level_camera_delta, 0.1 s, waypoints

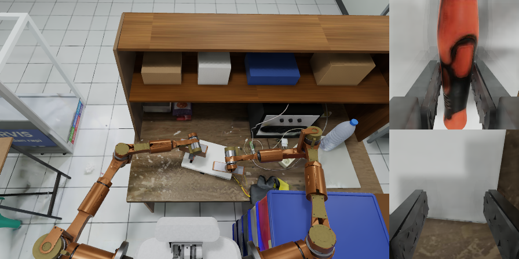R 198 1244 435, 5 95 29, 98 0 -18, 33. L 17 1280 540, 3 100 9, -96 0 29, 17. Camera 1338, 2 88 48, 100 -2 0

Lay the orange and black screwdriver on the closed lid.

R501500499499501500499 L502510501500500500512
